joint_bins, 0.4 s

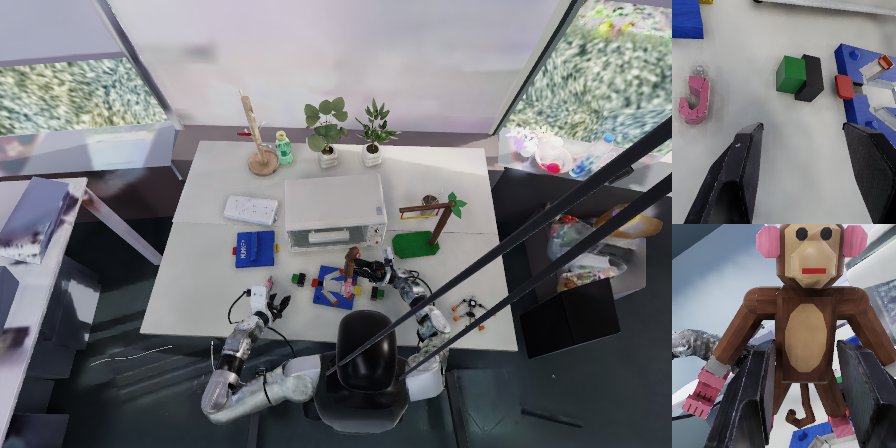R joints -52 -27 46 38 81 0 69, 312 25 131, 10 93 36, 87 9 -48, 32. L joints 41 72 29 -27 -89 22 -8, 229 235 73, 75 -34 -58, -16 -93 33, 42. Camera -84 47 1137, 47 3 -88, 5 -100 -1

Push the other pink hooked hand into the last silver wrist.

128 128 128 128 128 128 128 0 125 139 133 137 139 142 137 135
